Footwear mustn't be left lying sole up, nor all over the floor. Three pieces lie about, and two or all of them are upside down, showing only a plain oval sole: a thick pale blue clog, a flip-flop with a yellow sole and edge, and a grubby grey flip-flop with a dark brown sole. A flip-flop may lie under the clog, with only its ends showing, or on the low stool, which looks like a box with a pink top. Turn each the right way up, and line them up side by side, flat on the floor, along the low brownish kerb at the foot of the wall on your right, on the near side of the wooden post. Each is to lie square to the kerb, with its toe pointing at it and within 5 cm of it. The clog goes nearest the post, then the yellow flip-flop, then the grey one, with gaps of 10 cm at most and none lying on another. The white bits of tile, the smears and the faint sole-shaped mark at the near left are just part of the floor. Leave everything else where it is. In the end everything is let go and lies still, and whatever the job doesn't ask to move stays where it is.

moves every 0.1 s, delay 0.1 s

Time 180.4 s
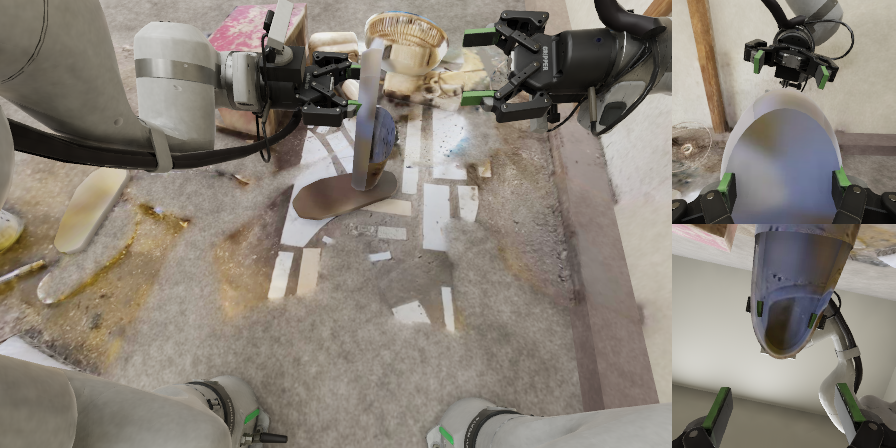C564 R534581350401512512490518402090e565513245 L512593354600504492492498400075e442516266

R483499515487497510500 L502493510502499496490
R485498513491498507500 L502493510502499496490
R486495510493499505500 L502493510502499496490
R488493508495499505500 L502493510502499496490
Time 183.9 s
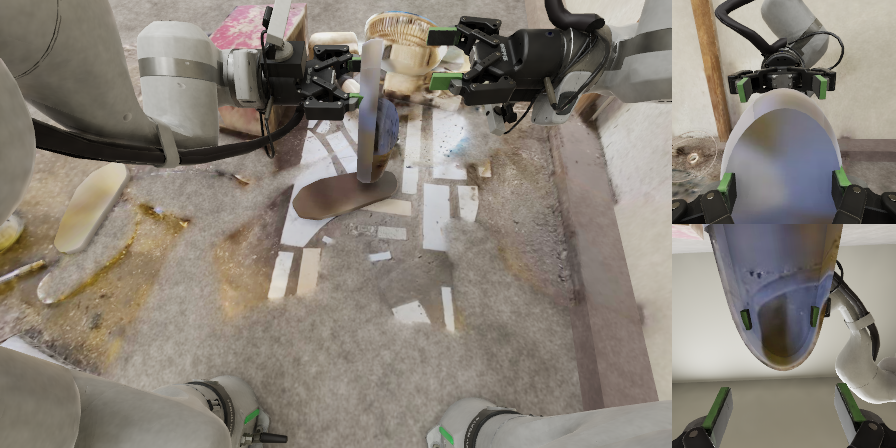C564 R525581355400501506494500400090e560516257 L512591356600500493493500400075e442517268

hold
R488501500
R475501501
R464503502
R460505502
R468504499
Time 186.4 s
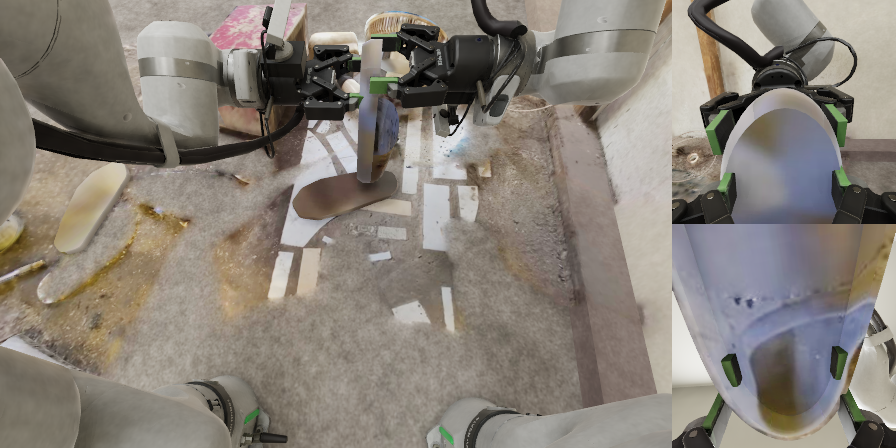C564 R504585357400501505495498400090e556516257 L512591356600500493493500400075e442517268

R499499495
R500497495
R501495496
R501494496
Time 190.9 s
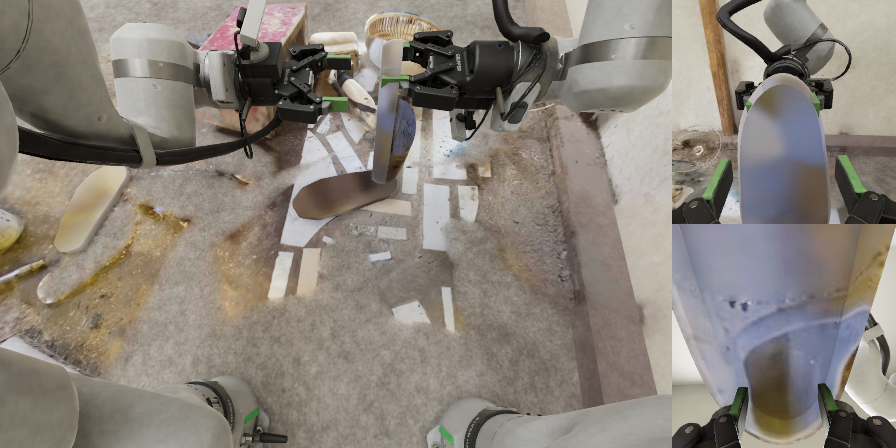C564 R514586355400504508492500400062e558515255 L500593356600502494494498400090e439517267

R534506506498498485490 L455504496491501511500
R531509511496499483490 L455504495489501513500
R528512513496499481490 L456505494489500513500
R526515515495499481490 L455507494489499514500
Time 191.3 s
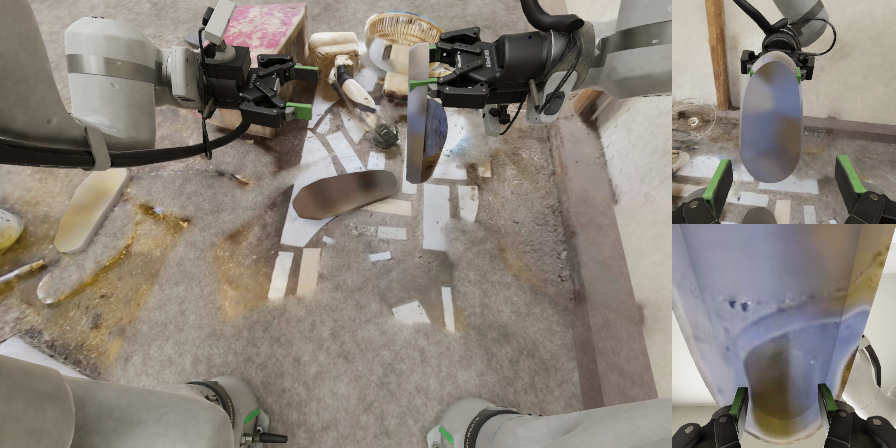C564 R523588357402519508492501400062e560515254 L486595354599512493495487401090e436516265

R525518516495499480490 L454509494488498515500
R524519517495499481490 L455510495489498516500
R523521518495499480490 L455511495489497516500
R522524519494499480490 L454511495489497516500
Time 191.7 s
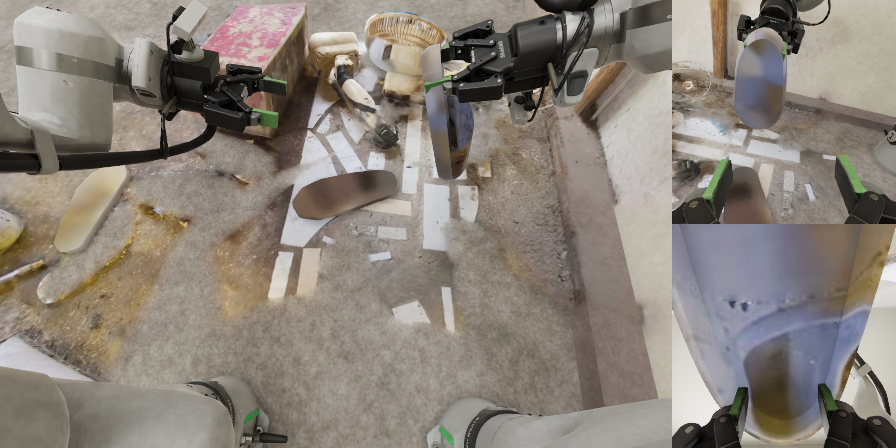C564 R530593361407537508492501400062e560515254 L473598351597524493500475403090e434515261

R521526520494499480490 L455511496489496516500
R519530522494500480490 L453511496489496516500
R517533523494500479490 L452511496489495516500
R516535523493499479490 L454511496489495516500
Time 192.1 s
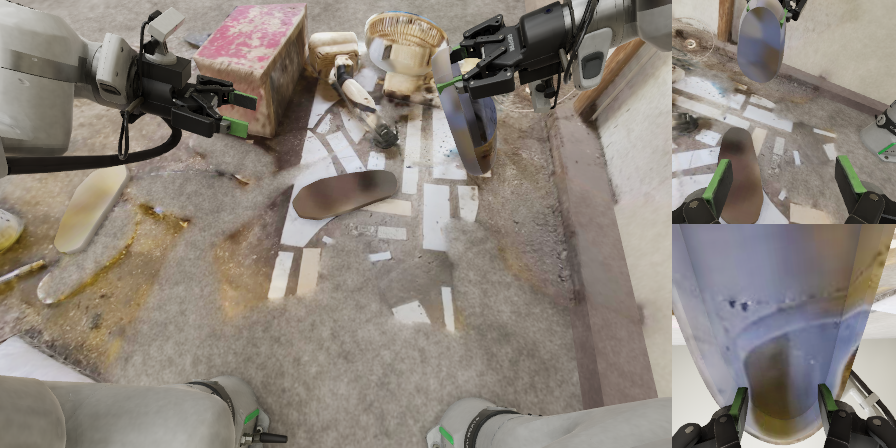C564 R537599365417555508490500400062e559515255 L458603348592539494509463408090e432514257

R515536523493499479490 L453511496490494516500
R516537524493499478490 L452511495490494516500
R516537523494500479490 L453510496490494516500
R515538522494500478490 L452510495490494516500
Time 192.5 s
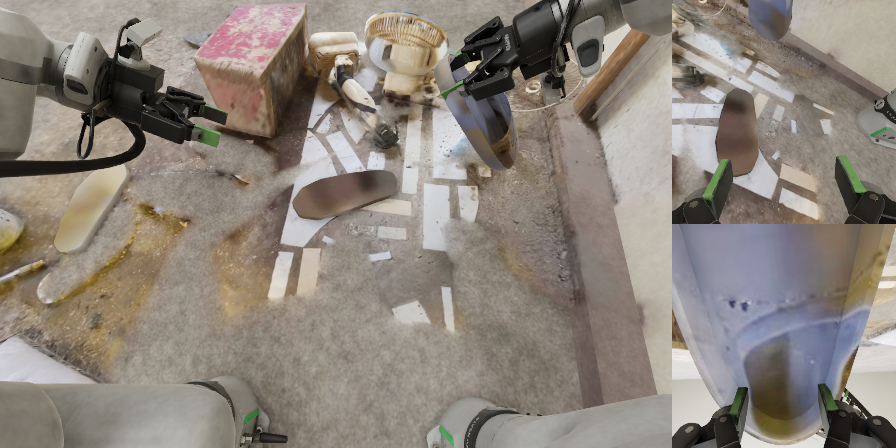C564 R541606369428569507490500401062e557516257 L447606345587549494519456412090e430513255

R515539522494500478490 L451511496490493516500
R515538521493500479490 L453511496491493516500
R514538521493500479490 L452511496491492516500
R515540521494501478490 L451511495491492516500
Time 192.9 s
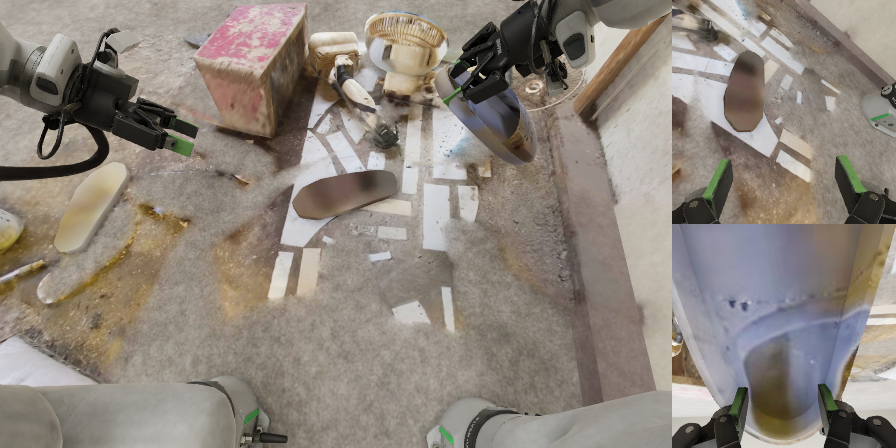C564 R544614373442581506489499401062e554518261 L434611342579561494532451419090e429513253

R514540520494501478490 L452510495492492515500
R513541519494501478490 L451510495492491515500
R513541518494501478490 L451511495492491516500
R513540518494501478490 L452511495492491516500
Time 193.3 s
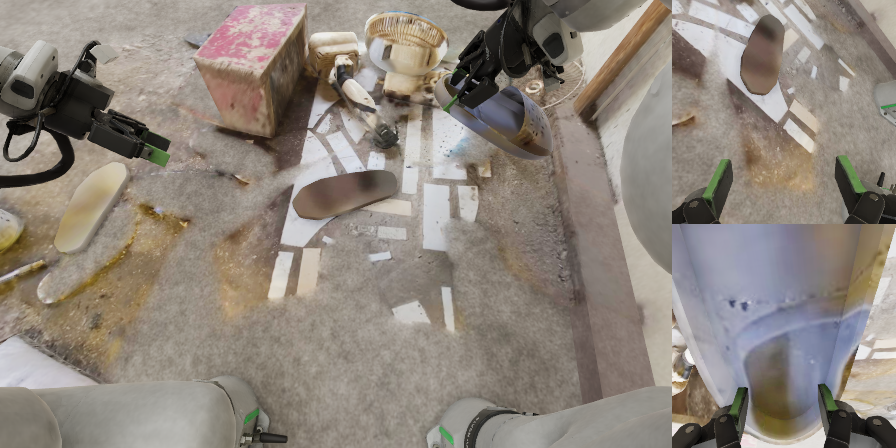C564 R548623377459591505487499401062e550520264 L420615339571570495546449427090e428513252

R513541517495501478490 L452510495492491516500
R514542517495501478490 L451510494493490515500
R514542516495502478490 L451510495493490515500
R514547516495502479490 L451511494494490515500
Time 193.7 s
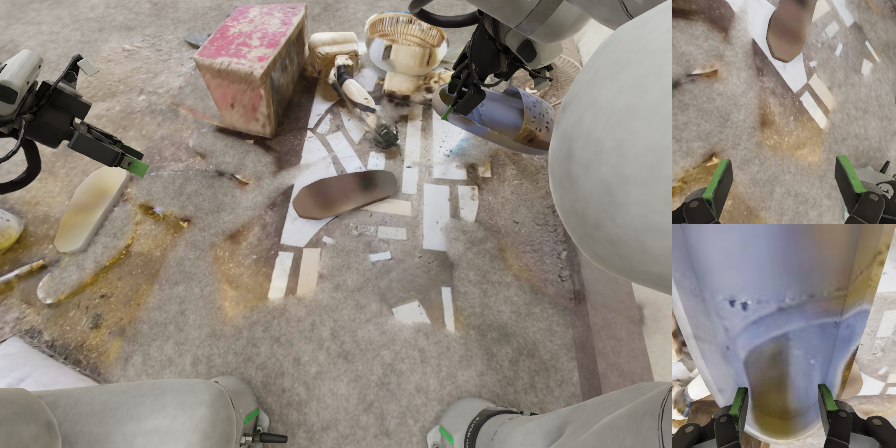C564 R550632379476597503486500401062e545523269 L407619336561579496560451437090e428513251

R515552516495502479490 L451512494494489515500
R516556516495501479490 L452512494494489515500
R516560515495501483490 L453513493494489515500
R515561514496501487490 L455515492495490514500
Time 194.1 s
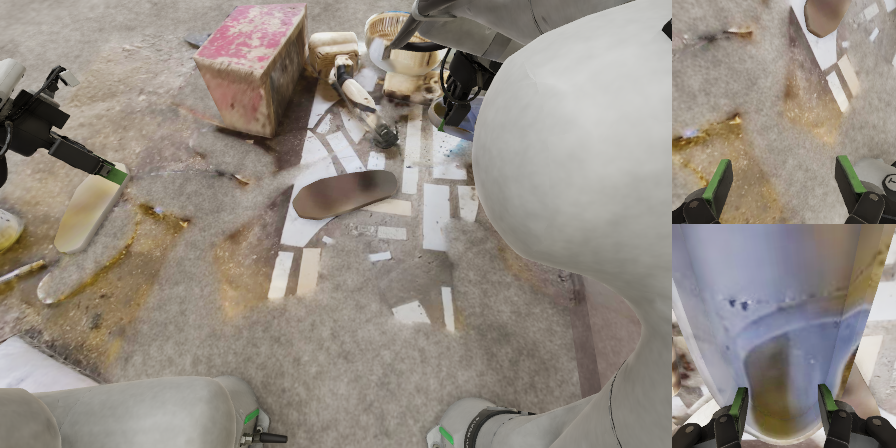C564 R551644382491600502485501401062e540528274 L394623334550587497573457447090e427513250

R514562513496501490490 L455516492495490514500
R511551511497501493490 L465513494496492511500
R508548509497501496490 L462514494496491512500
R506547509498501498490 L458517493496490513500
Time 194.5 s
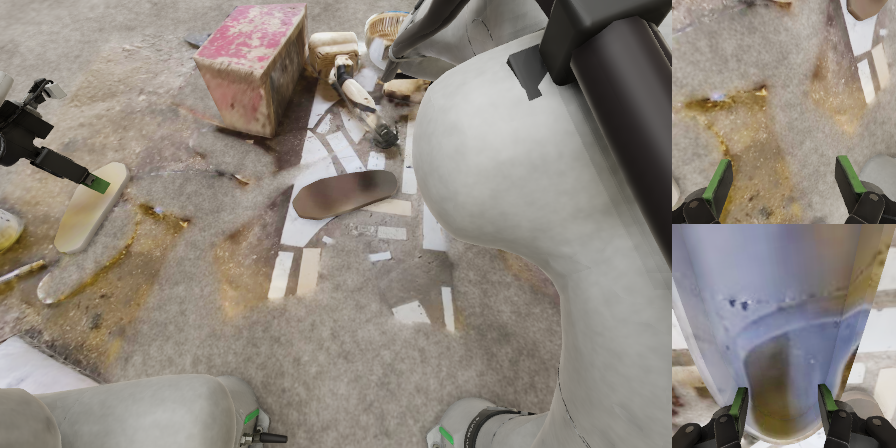C564 R554657384500600501486501401062e535534281 L383627331540591499582463456090e426513250

R504547508 L455518493495490514500
R504547507 L452520491495489515500
R504546506 L450522492495488515500
R504544505 L451523492496488515500
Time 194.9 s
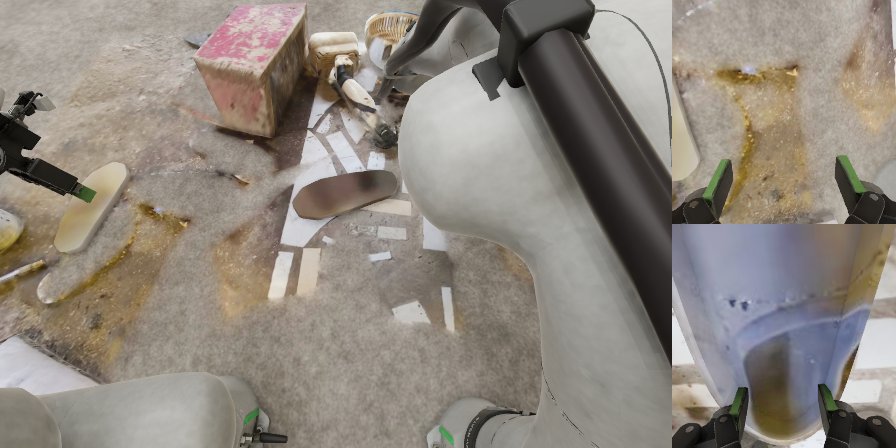C564 R554666384500600501484501401062e534538284 L371631329528596500591473468090e425513250

R504535505 L450524492496488515500
R503527505 L449525492496488515500
R503520505 L451524492497488515500
R502516504 L451526492497489514500
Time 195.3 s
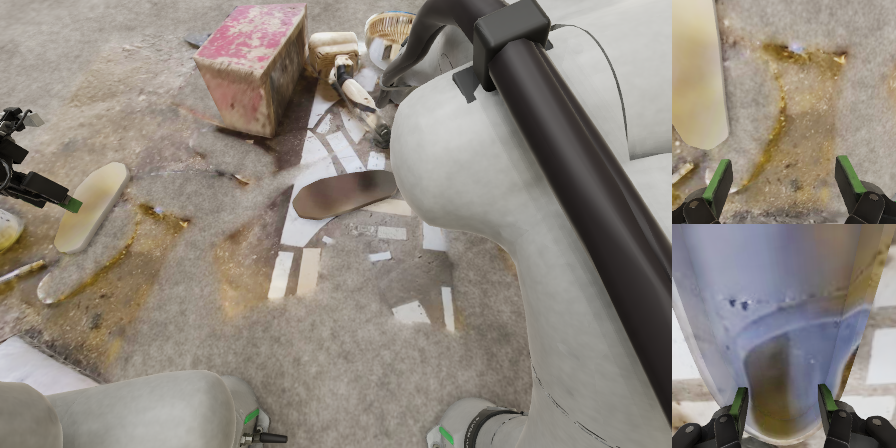C564 R554671385501600501484501401062e534541287 L359637326515599501597485481090e424514253

R503516504 L451528492497491512500
R503516503 L452528492497492511500
R503517502 L460523494497494509500
R503517502497499501490 L466523497497496507500
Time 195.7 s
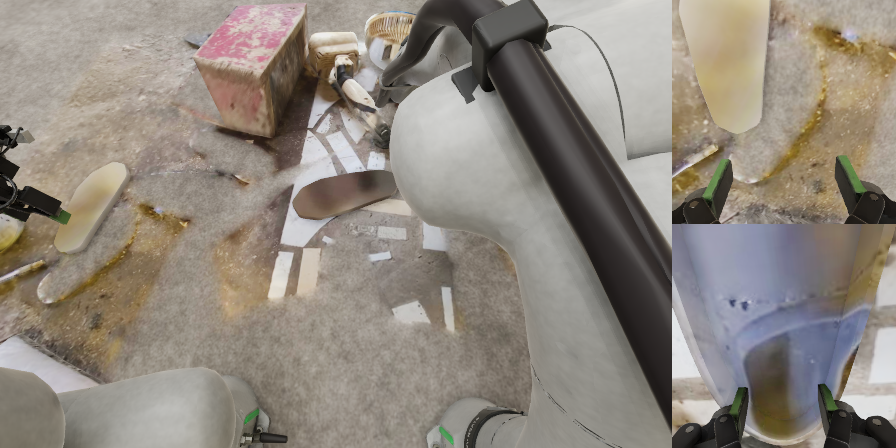C564 R554670385501600502484502401062e534541287 L348644322506600501599494491090e422515257

R502517501497499501490 L472521500498498505500
R502517501497499501490 L474520502498499504500
R502517501497499501490 L476519504499499503500
R502517501497499501490 L478516506
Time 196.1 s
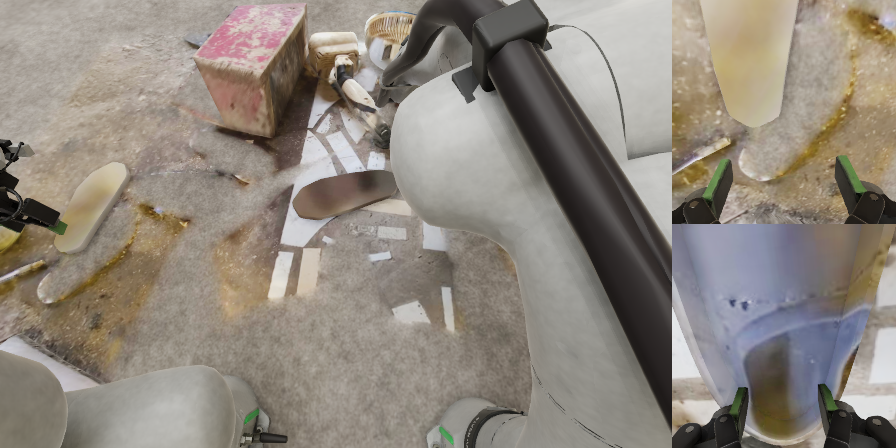C564 R554670385501600502484502401062e534541287 L343650320502600499600498494090e420517262

R502517501497499501490 L480514507
R503516501 L481512508
R503512502 L482512509
R501507502 L483511509
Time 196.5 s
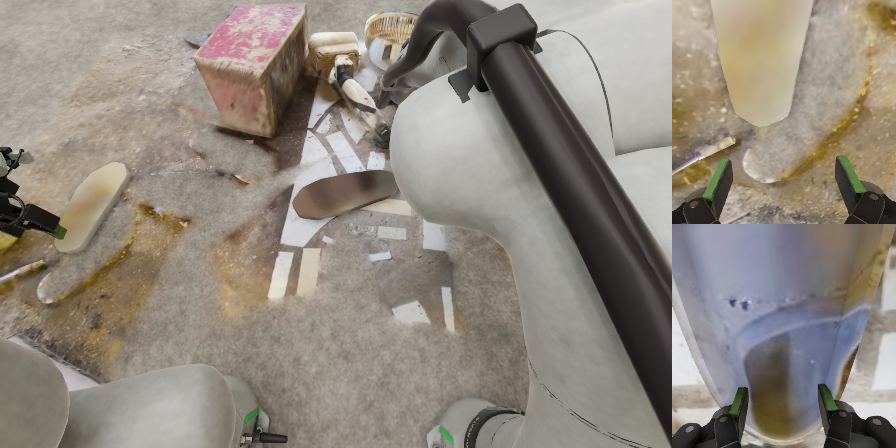C564 R555674385500600500484500401062e534543289 L340652319502600499600498495090e419519265

R499502501 L483512509
R498499500 L485510509
R498498499 L486508509
R499498499 L488506510
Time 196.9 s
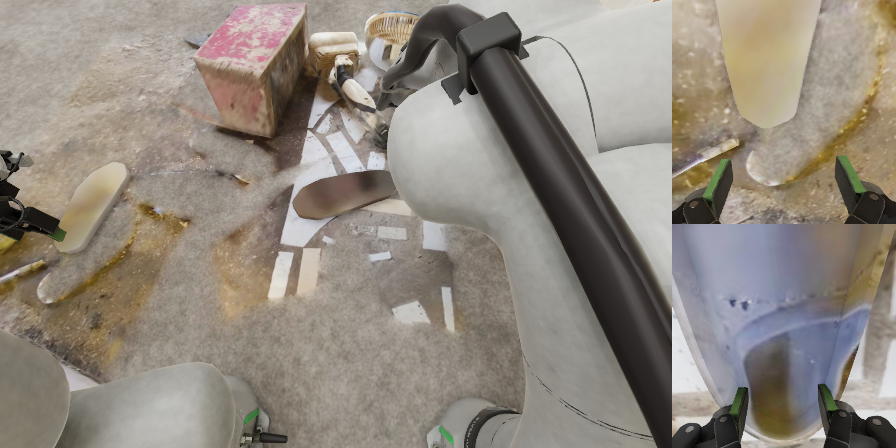C564 R555675386500600499485499401062e534545290 L339654318502600499600498496090e418520267

L489504510
L490504510
L490504510
L490504510
L490504510
L490504510
L490504510
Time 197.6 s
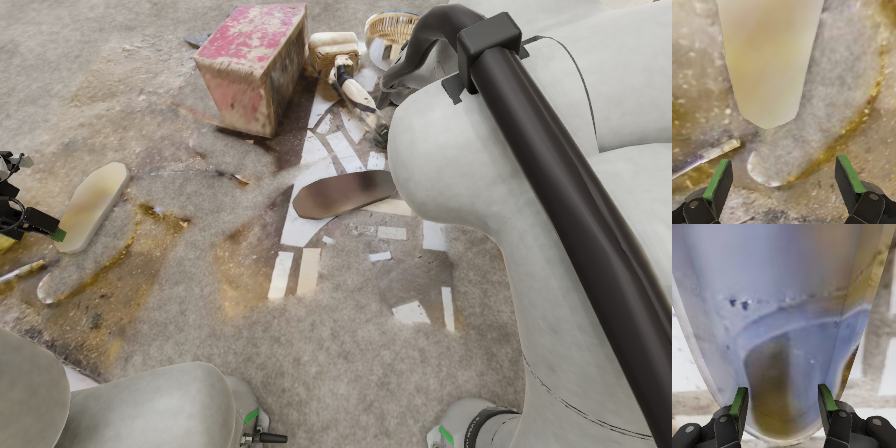C564 R555675386500600499485499401062e534545290 L338654319502600499600498495090e418520268

L490504508
L493504505
L496503503
L498501501
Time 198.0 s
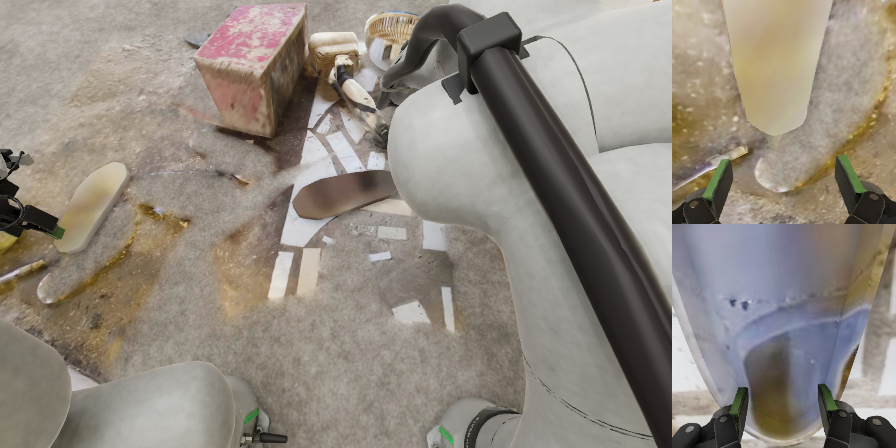C564 R555675386500600499485499401062e534545290 L336656321501600499600499493090e417521270

hold
hold
hold
hold
hold
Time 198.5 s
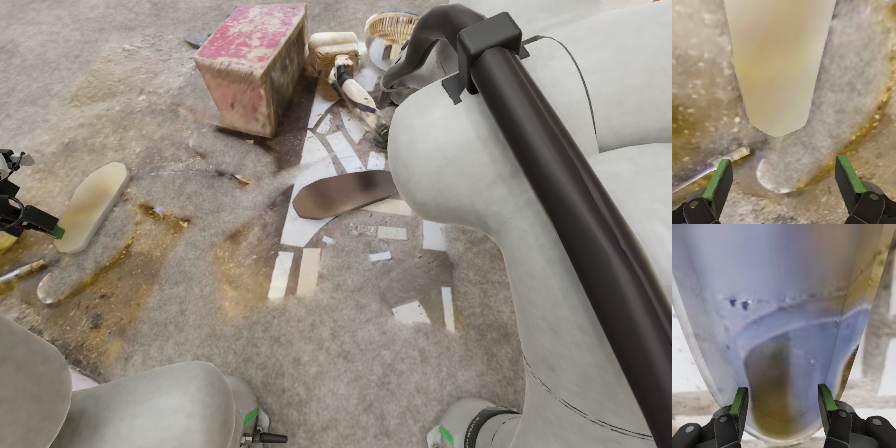C564 R555675386500600499485499401062e534544290 L336656321501600499600499493090e417522270

hold
hold
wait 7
R500501499500500499529
R500501499500500499529
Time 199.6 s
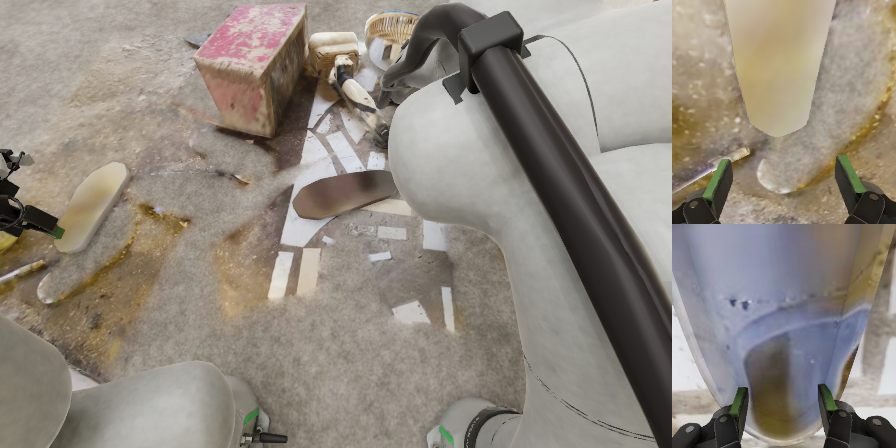C564 R555674386500600499485499401062e534544290 L336656321501600499600499493090e417522270

R500501499500500499529
R500501499500500500522
R500501498500500500508
R500501498
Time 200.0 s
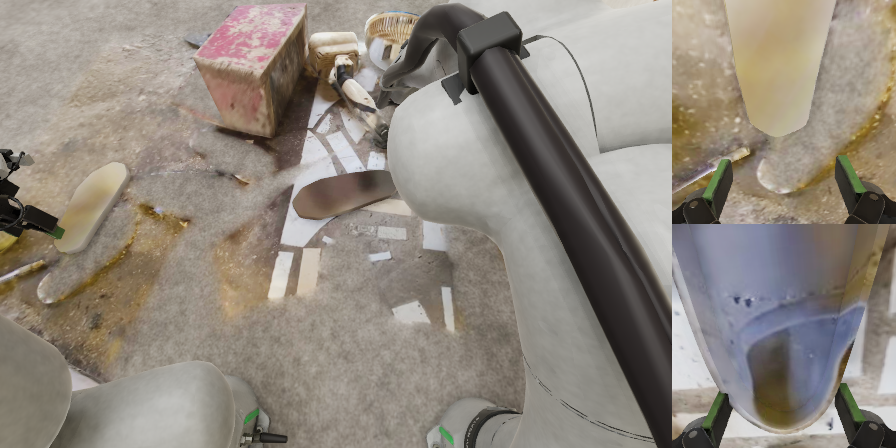C564 R555674386500600499485499401090e534544290 L336656321501600499600499493090e417522270

R500501498
R500502498
R501502498
R500502498
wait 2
R500486499 L500511500
R500471499 L500522501
R500465499 L499526500
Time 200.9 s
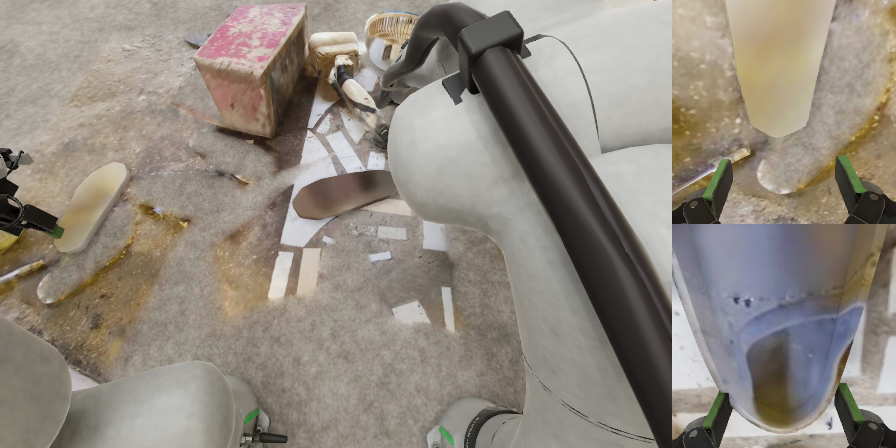C564 R555672386500600499485499401090e534543289 L336656322501600501600499493090e416522271

R501457497 L497536500499501501500
R502454496 L495541500
R503460495 L495539500498501501500
R503460495499501497500 L495537500497501501500
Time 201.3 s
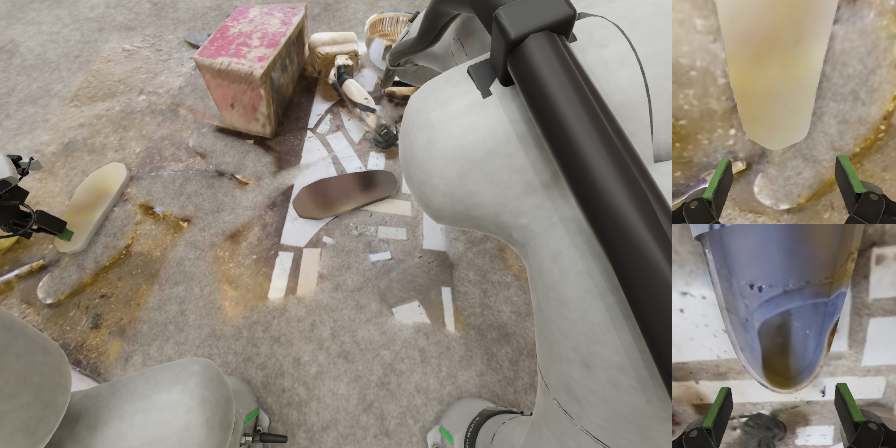C564 R554659387497600500486500401090e535537284 L336663322501600502600499492090e414524274

R503463495499502497500 L495533501
R503466496499502496500 L494528503
R503475497499502496500 L493522504
R503486498499502496500 L493522507
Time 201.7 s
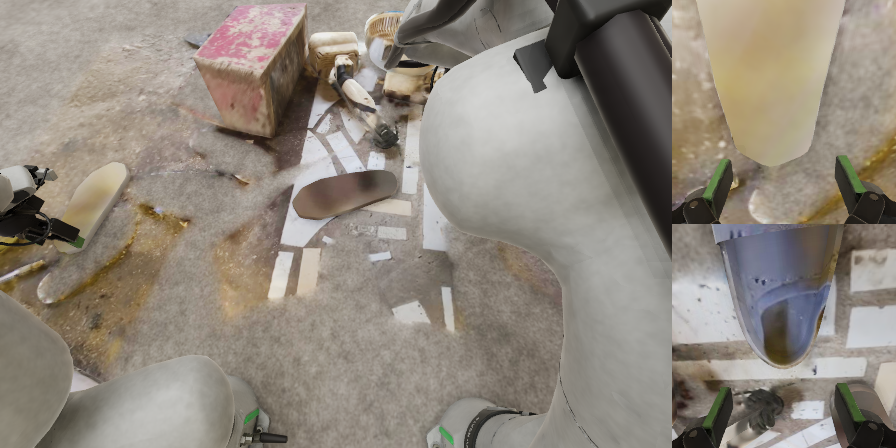C564 R554648386497600500487500401090e537533280 L337670322501600501600499492090e412527278

R504495498499503496500 L493523509
R505500499499503496500 L494521509
R505501499499502496500 L494519510
R505501500499502496500 L494516511
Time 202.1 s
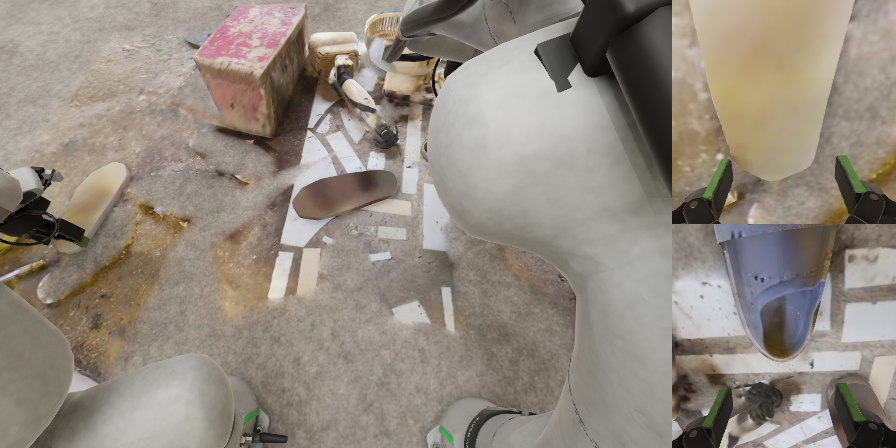C564 R554647385497600500486499401090e537531279 L337673323501600501600499492090e411529280

R505500500499502496500 L494514512
R504500501499502496500 L494513512
R504500501499502496500 L495513512
R505500501499502496500 L496513512
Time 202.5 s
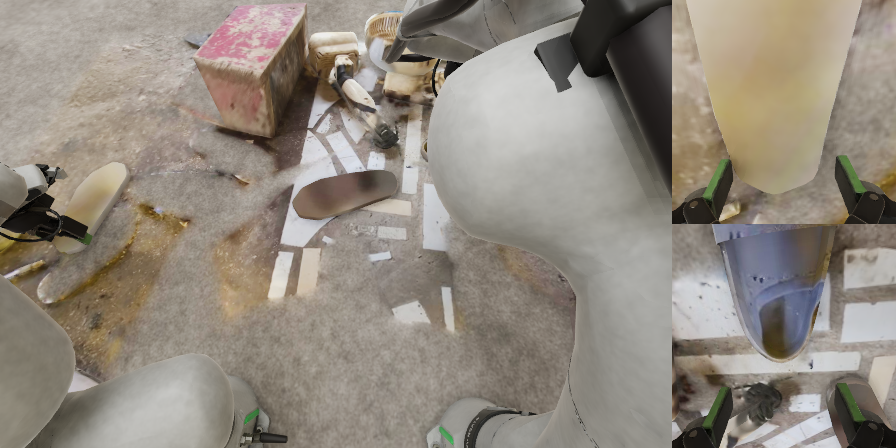C564 R554647385497600500486499401090e537531279 L336674326501600501600499491090e411531282

R505500501499502496500 L496513510
R505500501499502496500 L497512507
R505500501499502496500 L497512504
R505500501499502496500 L497511503
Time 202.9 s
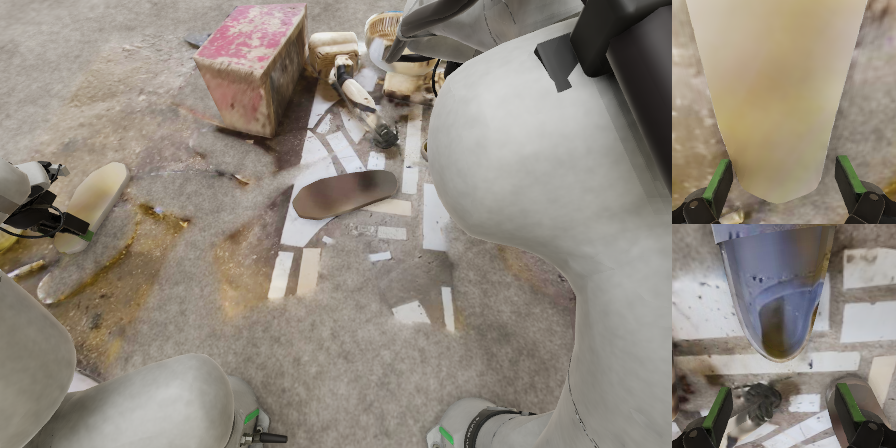C564 R554647385497600499486499401090e537531279 L336674328500600501599500490090e411531282

R503499502500502497500 L497511502
R501499502 L497511502
R500499503 L497511502
R500499503 L497511502
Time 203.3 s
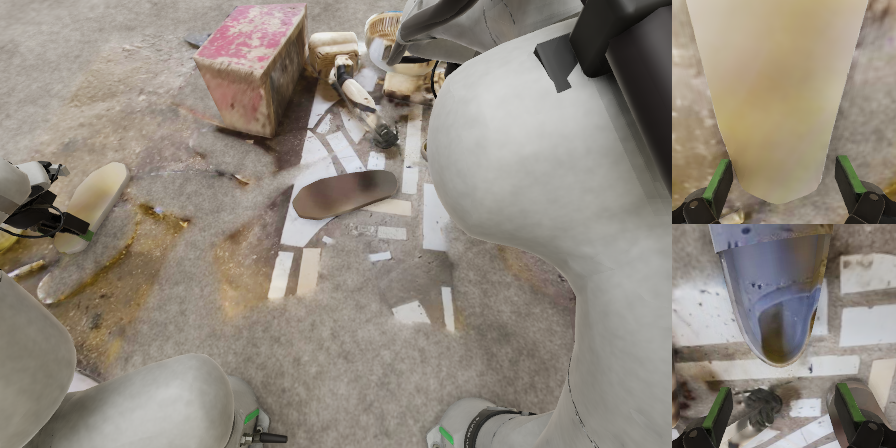C564 R555647385500600499484499401090e537531279 L336674328500600501599500490090e411532283

R500499503 L497511502
R500499503 L498510502
R500499503 L499508502
R500499503 L500504502
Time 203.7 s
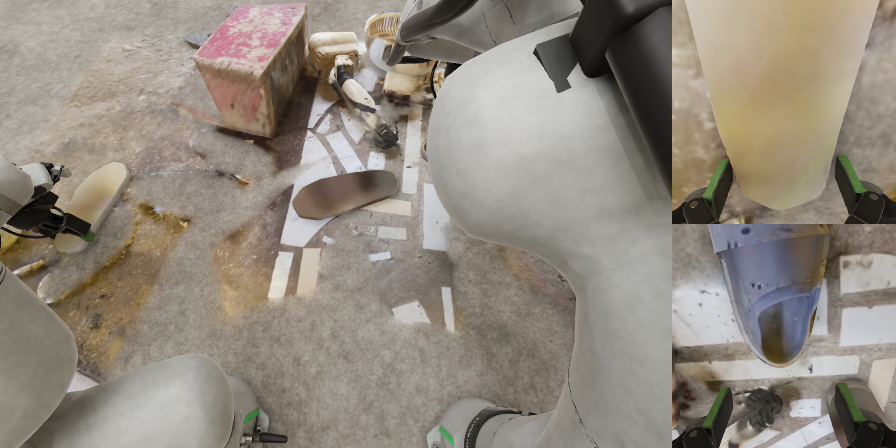C564 R555647385500600499484499401090e537531279 L335677328500600500600500491090e410533284

R500499503
R499500503
R499500502 L502498500
L502499500
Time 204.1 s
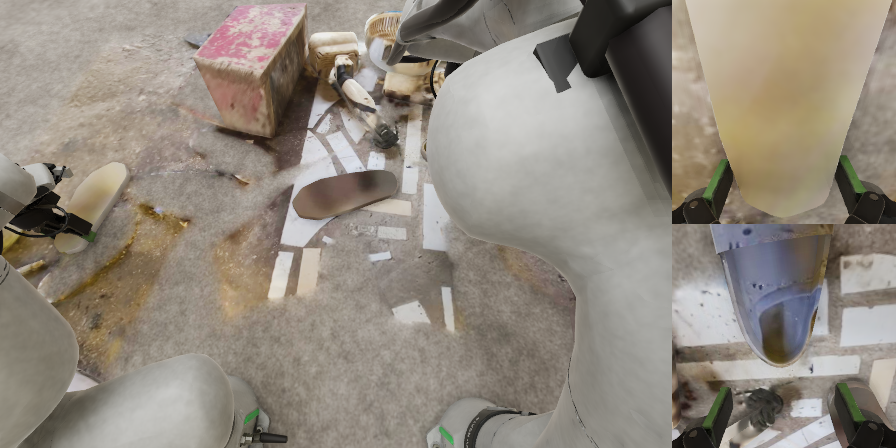C564 R555647385500600499484499401090e537531279 L335677329500600499600500492090e410534285

L502499499
L502499499
L502499499
L502499499
L502499499
L502499500
L501498500
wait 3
L501499500500500500460
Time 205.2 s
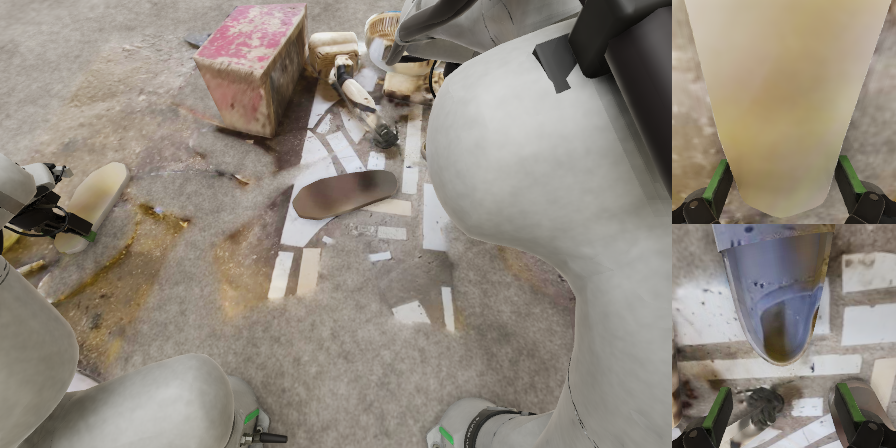C564 R555647385500600499484499401090e537531279 L335677329501600499600499492090e410534285

L501499499500500500460
L501499499500500500460
L501499499500500500460
L501499499500500500460
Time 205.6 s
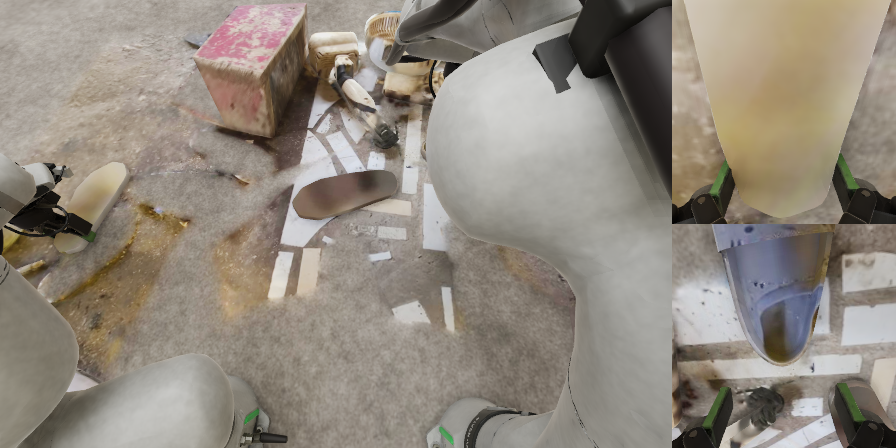C564 R555647385500600499484499401090e537531279 L335677329501600499600499492084e410534285

L501499499500500500460
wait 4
R500492499500499505500 L501482499
R499484499500499509500 L501466499
R498478498501499513500 L504452500
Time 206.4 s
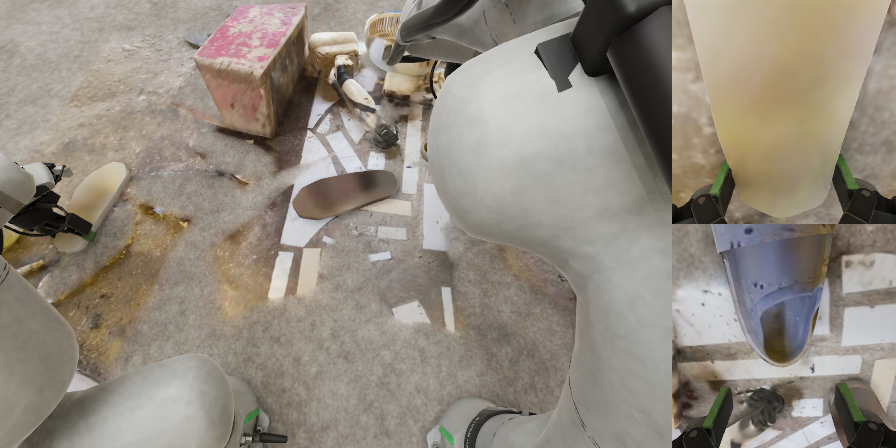C564 R556647385499600499483499401090e539531279 L335676329501600500600499493084e411532284

R494472496501498516500 L507442499500500499490
R491471495501497517500 L510442498500499499490
R489472495501497516500 L517447497499497496490
R488474495502497516500 L524452495498495495490
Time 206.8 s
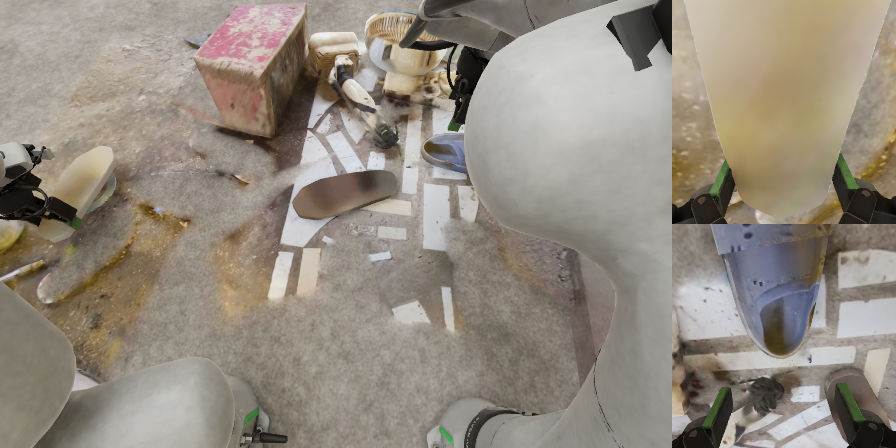C564 R557641385489599500483498401090e543529277 L337660331504600501600496495084e414527277

R487476494502497515500 L528455495497493493490
R488482495501497513500 L521467495497495496490
R488483494501497513500 L524469496497494495490
R487482493502497514500 L527470497497493494490
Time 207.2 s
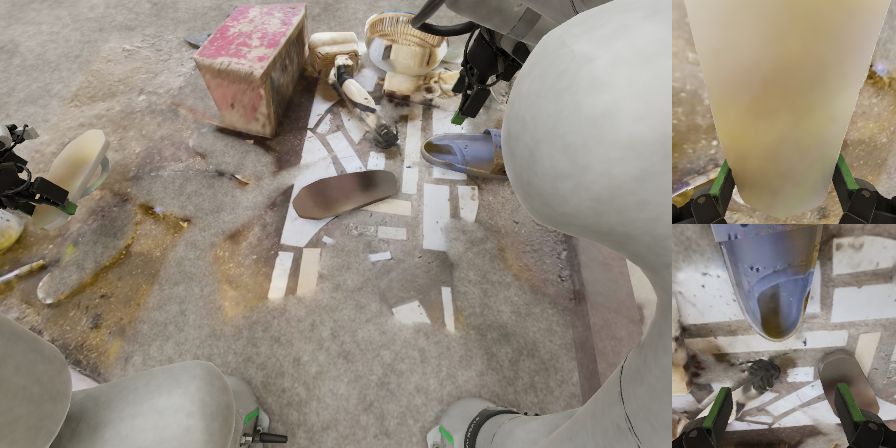C564 R556636384480598501484497401090e546526275 L345649332512599500599488502084e418521270

R487480493502496515500 L532468498496491492490
R488482493502497513500 L524473498497493494490
R489480492502497513500 L525473499497493494490
R487480492502497514500 L527473500496492493490
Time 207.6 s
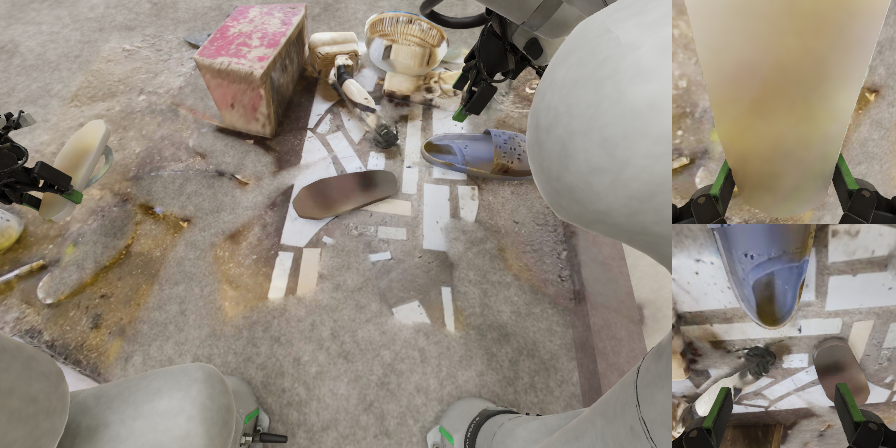C564 R555632383472596501485496401090e549525274 L355642333522598499597478512084e420519266

R486478491503497515500 L533471502495491492490
R488482492503497513500 L525476503497493494490
R488481492503497513500 L528476506497493494490
R487480490503497514500 L531476507497491493490
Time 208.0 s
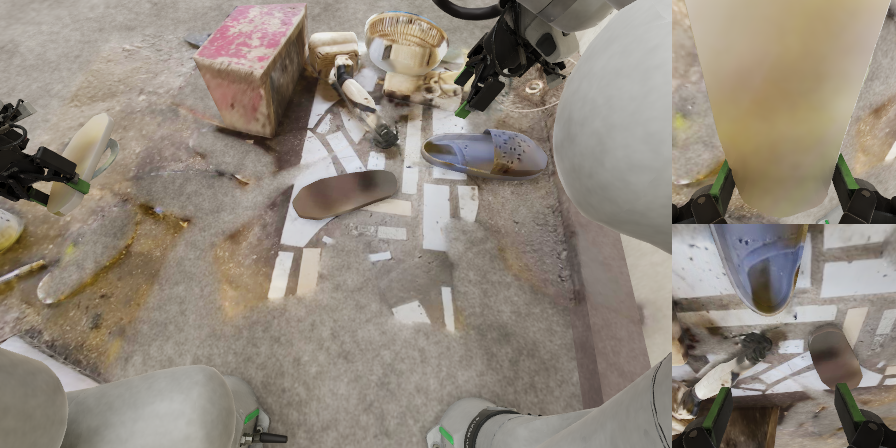C564 R555628381464593501486496401090e551524272 L364636333531595497593471521084e422517262

R485479490503497516500 L538475508496490491490
R487482491503497513500 L530479509498492493490
R487481491503497514500 L532479510498492492490
R486480491503498514500 L534479510497490492490
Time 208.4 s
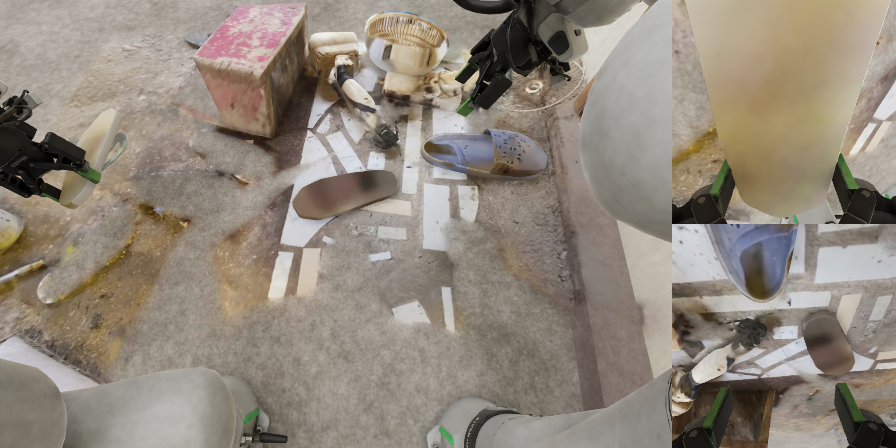C564 R554625379456590501487495401090e553523271 L375631334539592495588464530084e423516260

R485478490504498515500 L540477511496489490490
R487481491504498513500 L531481510497492493490
R487480491504498514500 L532480510497492493490
R486479490504497514500 L535480510496491492490
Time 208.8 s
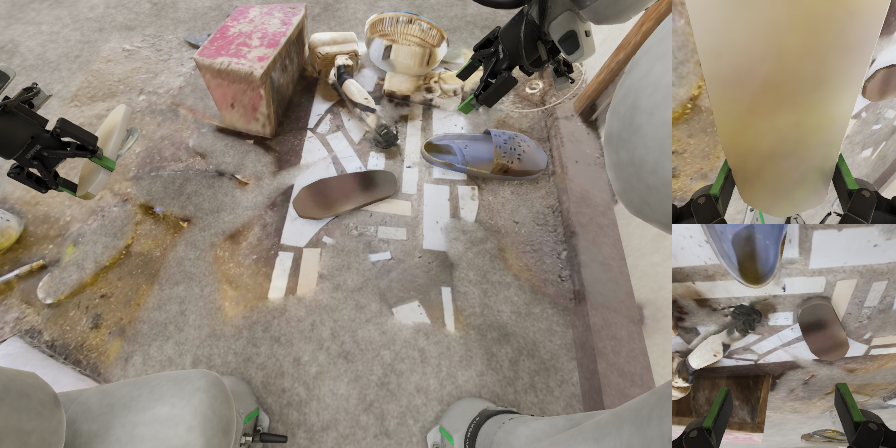C564 R552621378448586502488495401090e554522269 L385626336548588494582458539084e425515258

R486477490504497515500 L541479511495489490490
R487480492504498513500 L532483509497492493490
R487479492505498514500 L533483509496492493490
R486479491505498514500 L536483509496491492490
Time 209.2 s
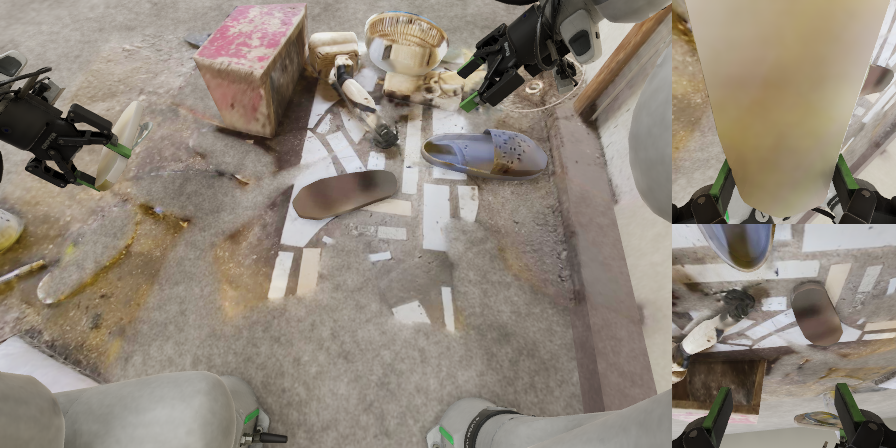C564 R551617376441581502489494401090e556521268 L396622338556583494574454548084e426514257

R485477490505498515500 L543481509494490490490
R487480492505498513500 L533485508496492492490
R487479492505498514500 L535486507495492492490
R486478492505499514500 L538485507494491492490
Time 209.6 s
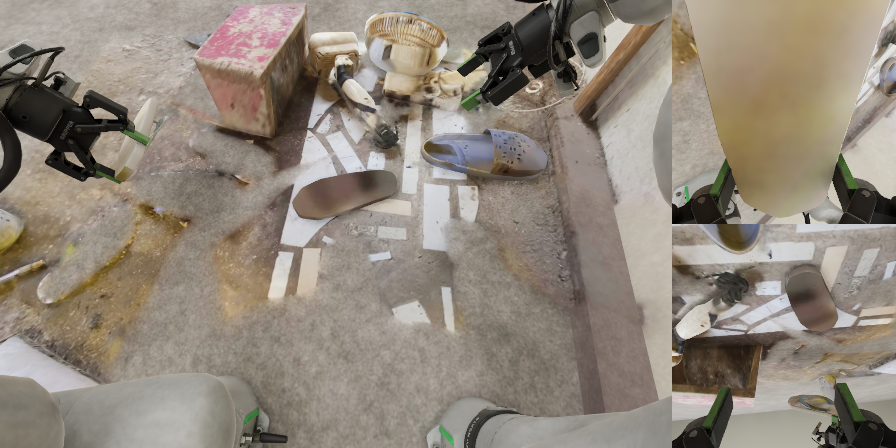C564 R550614373435576502490494401090e557520266 L407617340564577493566450557084e427514256

R486476491505499515500 L544484507493490490490
R487479493505499513500 L535487505495492493490
R487478492506499514500 L536487505495492493490
R486477492506499514500 L539487505494491492490
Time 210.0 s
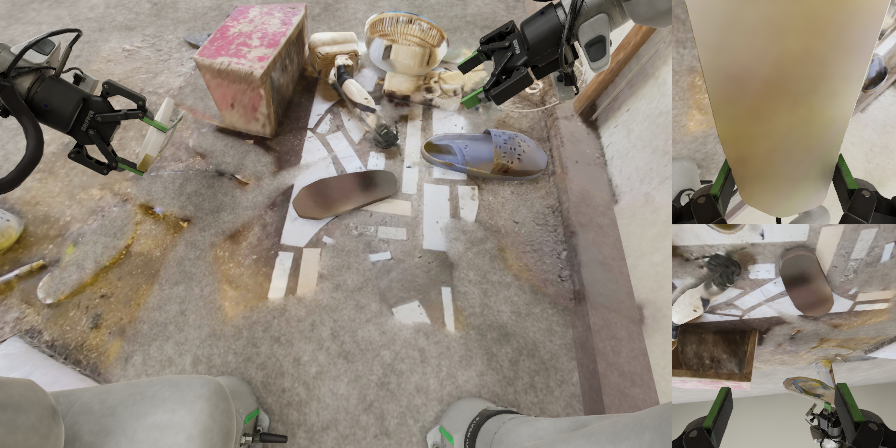C564 R548610371428570502491494401090e559520265 L418614342571570492557450565084e428514256

R486476491506499515500 L545485506492491490490
R488478493506499513500 L536488504494493492490
R488478493506499513500 L536489504493493492490
R487477493506499514500 L538488505493492492490
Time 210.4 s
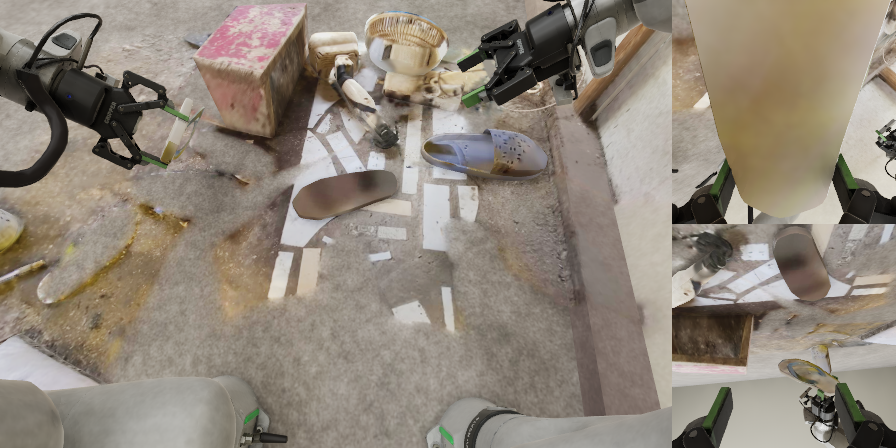C564 R547607369423563503492494401090e560519264 L430610344577563492548450572084e429514256

R486475492506499515500 L544486506491491490490
R488478494506499513500 L535489504493493493490
R488478494506500513500 L537489504493493492490
R487476494506500514500 L539488505492492492490
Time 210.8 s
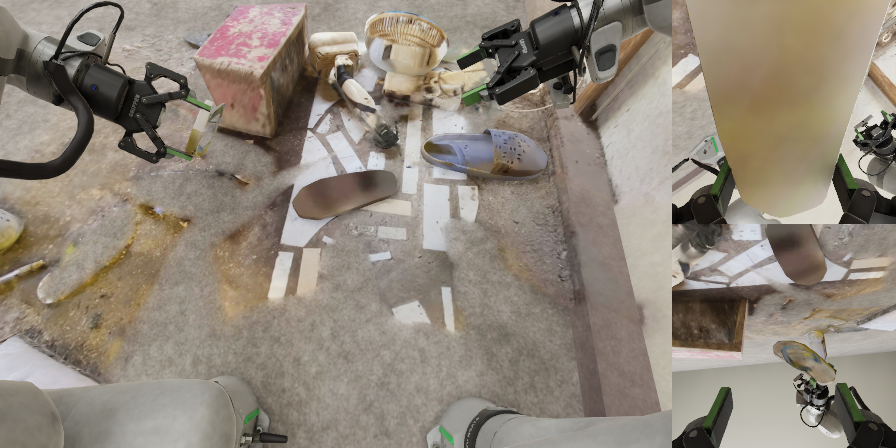C564 R545604367418557503493494400090e561519263 L441607346583555492539453579084e430514256

R485475492507500515500 L544487506490492490490
R488477494507500513500 L535490504492494493490
R488477493507500513500 L536490504492494492490
R487476493507500514500 L538490505491493491490
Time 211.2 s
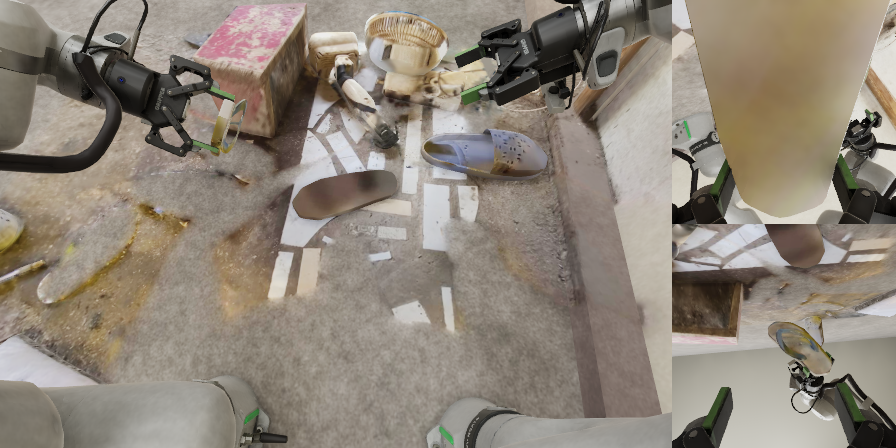C564 R542600365413549503494495400090e561518262 L453604348588547491531457584084e431514256

R486474493507501516500 L543489506489492490490
R489477495506501513500 L534492504491494493490
R489478494506501513500 L535493504491495493490
R488476494507501514500 L537492506490495492490
